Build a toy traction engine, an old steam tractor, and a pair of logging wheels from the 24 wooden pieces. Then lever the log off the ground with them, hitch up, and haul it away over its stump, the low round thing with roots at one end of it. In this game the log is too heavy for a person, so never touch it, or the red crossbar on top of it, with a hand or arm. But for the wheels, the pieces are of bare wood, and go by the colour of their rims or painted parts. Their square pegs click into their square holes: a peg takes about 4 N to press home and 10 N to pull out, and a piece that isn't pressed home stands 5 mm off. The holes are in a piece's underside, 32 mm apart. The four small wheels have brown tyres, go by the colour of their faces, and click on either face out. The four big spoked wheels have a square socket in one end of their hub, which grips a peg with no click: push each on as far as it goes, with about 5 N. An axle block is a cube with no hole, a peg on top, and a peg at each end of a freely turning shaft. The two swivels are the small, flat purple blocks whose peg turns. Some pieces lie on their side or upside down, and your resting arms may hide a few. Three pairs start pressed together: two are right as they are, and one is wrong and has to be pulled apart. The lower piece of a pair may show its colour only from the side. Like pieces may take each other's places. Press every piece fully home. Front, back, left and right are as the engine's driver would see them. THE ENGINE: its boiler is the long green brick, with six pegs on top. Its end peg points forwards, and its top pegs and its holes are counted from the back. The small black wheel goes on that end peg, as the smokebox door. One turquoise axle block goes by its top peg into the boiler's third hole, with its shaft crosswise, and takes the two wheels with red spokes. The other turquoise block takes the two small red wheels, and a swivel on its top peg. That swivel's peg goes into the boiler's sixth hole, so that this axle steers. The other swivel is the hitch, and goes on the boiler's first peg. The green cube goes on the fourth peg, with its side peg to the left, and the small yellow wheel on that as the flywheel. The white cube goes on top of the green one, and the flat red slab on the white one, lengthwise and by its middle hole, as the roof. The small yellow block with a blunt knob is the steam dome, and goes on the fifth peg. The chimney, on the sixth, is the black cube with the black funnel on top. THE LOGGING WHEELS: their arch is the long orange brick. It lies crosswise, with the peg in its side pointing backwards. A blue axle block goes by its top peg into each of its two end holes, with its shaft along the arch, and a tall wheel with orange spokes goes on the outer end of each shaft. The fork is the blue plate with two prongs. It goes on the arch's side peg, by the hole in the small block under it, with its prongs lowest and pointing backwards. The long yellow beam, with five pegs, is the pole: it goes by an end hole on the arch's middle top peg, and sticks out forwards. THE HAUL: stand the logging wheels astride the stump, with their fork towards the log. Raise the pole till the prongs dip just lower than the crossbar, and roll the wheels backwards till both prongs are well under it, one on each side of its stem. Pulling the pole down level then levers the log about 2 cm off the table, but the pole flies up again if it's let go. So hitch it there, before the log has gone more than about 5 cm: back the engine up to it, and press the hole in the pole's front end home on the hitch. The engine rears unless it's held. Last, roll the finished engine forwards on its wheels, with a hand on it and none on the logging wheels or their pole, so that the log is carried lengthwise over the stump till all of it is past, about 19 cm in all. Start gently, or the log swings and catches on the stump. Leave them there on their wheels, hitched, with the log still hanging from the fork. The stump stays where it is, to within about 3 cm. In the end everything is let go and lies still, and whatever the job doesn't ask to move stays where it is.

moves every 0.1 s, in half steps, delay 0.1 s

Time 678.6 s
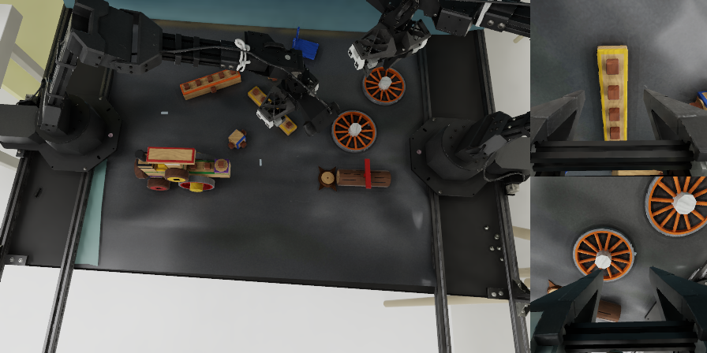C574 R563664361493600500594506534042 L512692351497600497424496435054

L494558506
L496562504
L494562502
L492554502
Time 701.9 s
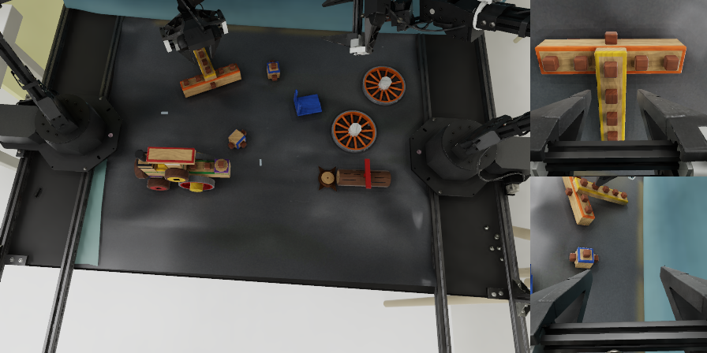C574 R531653389412542521499453588063 L462687387505597476406496466042

R508554536512540501500
R525612529499538472500
R535642524488538452500
R532636539477536435500
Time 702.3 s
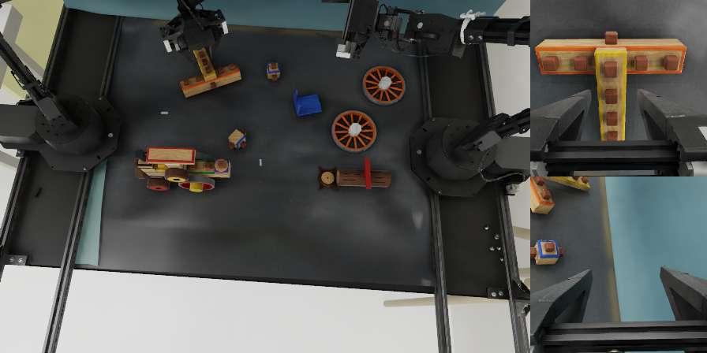C574 R533666395423548543509443582063 L462687387505597476406496466042

R526616551471538429500
R509560564469532431500
R495518566465528435500
R454492510448504460500
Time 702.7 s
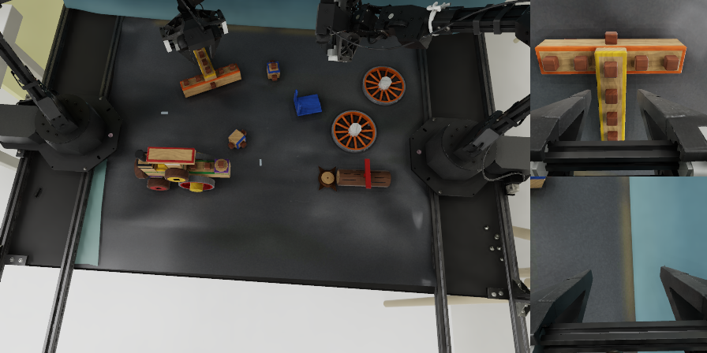C574 R538680405461581543503454589063 L462687387505597476406496466042

R422484455433482481500
R398470412428460499500
R391458397428450507500
R395452389437442517500
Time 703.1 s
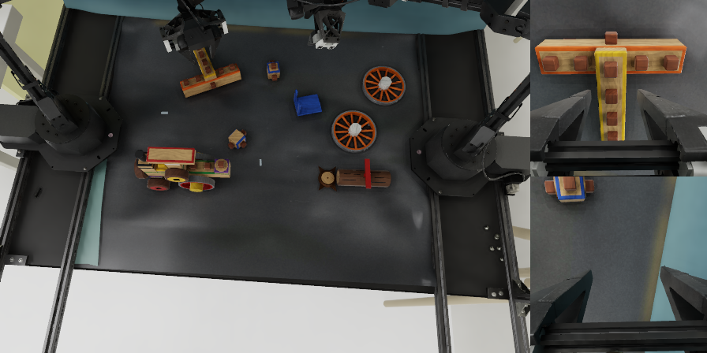C574 R524676394465594501480491598063 L462687387505597476406496466042

R403454386441438525500
R409468382447436534500
R415476380450436540500
R425510377456444546500
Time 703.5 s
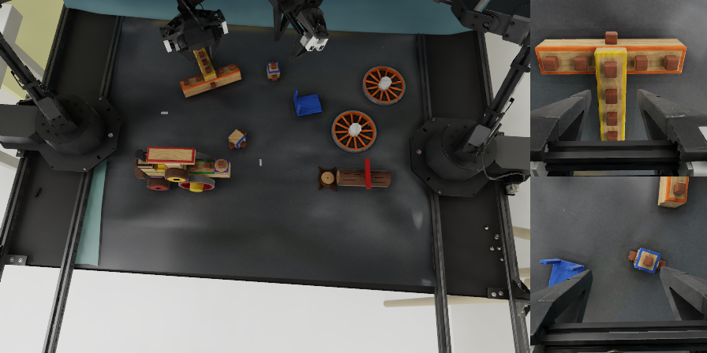C574 R510671374459581458442513581063 L462687387505597476406496466042

R429536377458454550500
R441570382464470546500
R453592386468482539500
R458594400477494529500
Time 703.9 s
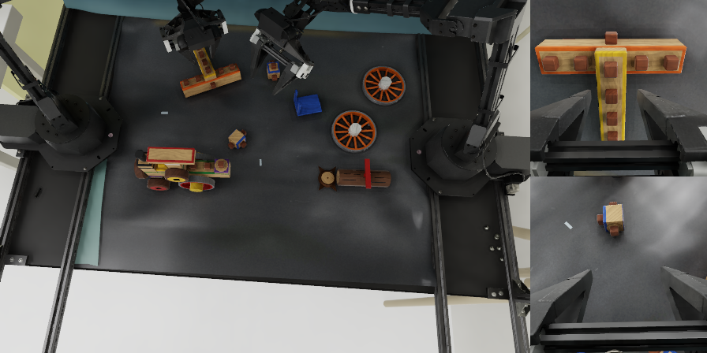C574 R499682354453557433421507562063 L462687387505597476406496466042

R458584412483502521500
R463560430488504511500
R465542441492502502500
R479520467494502500500
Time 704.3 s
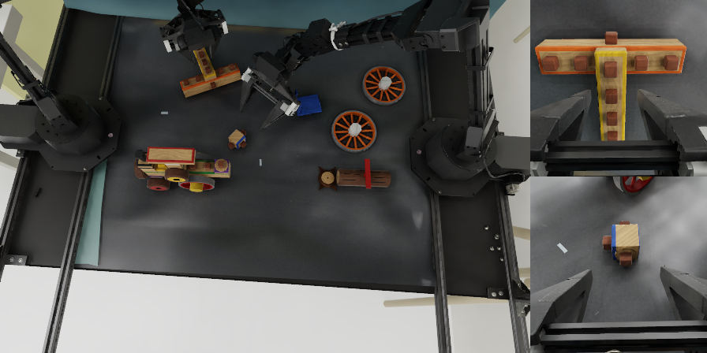C574 R492695341448550430421504561063 L462687387505597476406496466042

R489506484
R494496496
R498494498
R498494500
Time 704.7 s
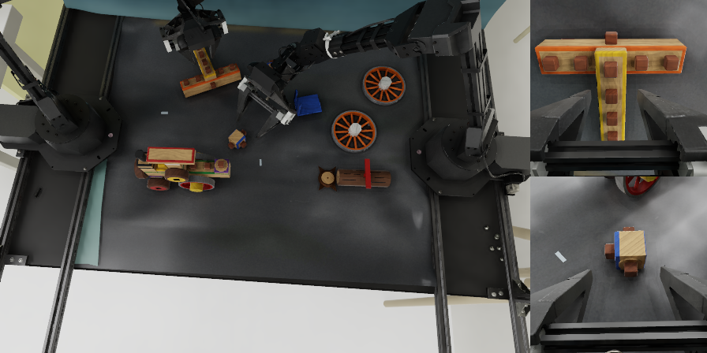C574 R491696339448549430421504562063 L462687387505597476406496466042

R498496500
hold
hold
R498496500
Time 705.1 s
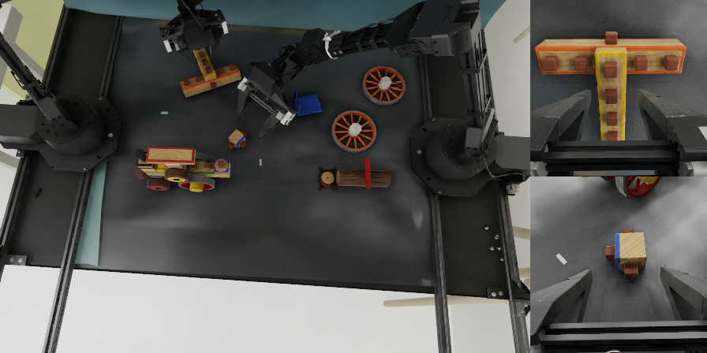C574 R491696339448548430421505562063 L462687387505597476406496466042

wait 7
R491516488
R481528477500500498500
R477534467
R474528461
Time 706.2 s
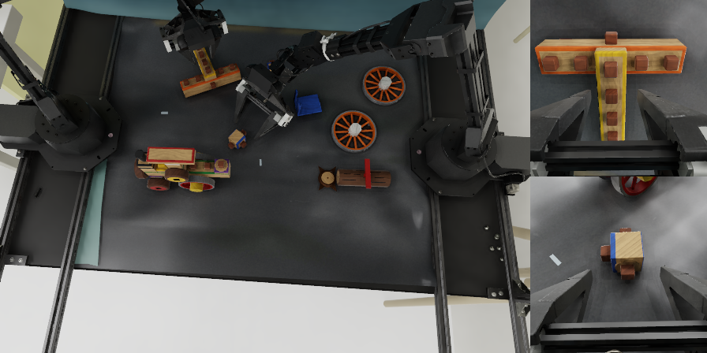C574 R489699337447548430422505562063 L462687387505597476406496466042

R478522465
R483516475
R489510486
R494506490
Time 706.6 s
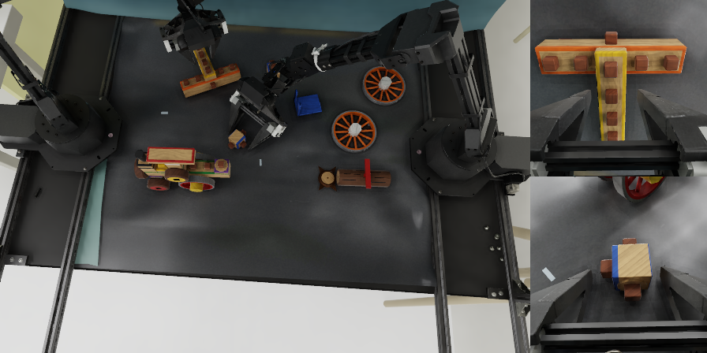C574 R485702333448548430422505562063 L462687387505597476406496466042

R496502494
R498500494
R500502494500498500460
R500502494500498500460
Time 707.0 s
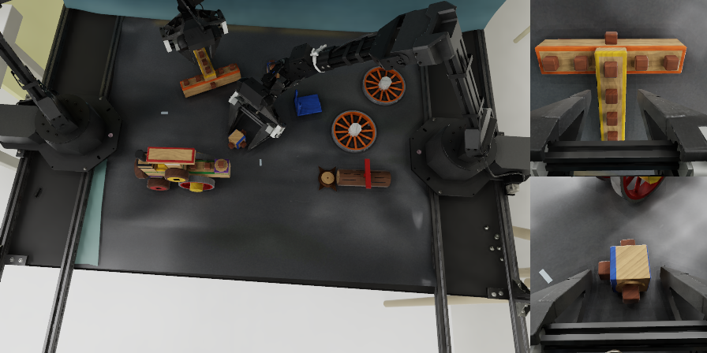C574 R485702333448548430422505562050 L462687387505597476406496466042

R500500492500498500460
R502500494500498498460
R502500496500500498460
R500502500500500500460
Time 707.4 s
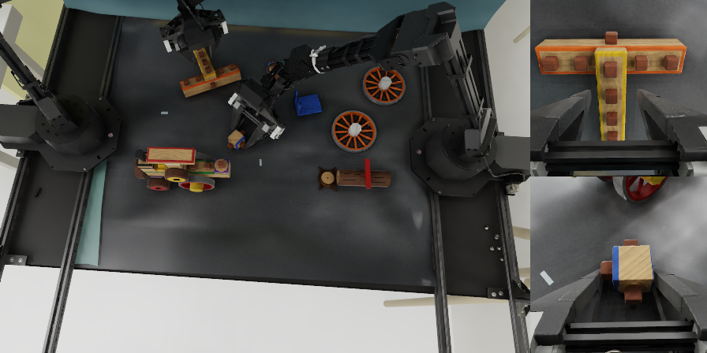C574 R485702332448549430421505562042 L462687387505597476406496466042

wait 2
R500494500
R500490500
R500464502
R502442502498502500490
R515406511486514491490
R529386521475526479490
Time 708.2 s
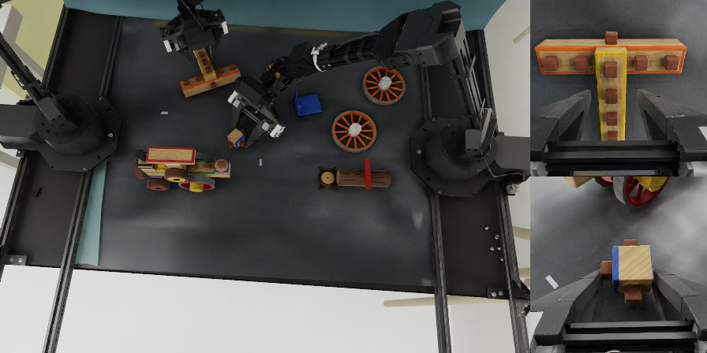C574 R486696331448548429423511563042 L462687387505597476406496466042

R547386530465538468490
R556396542458544464490
R564406541454546462490 L517476487502500492513
R568414535452546460490 L533452475503500484513
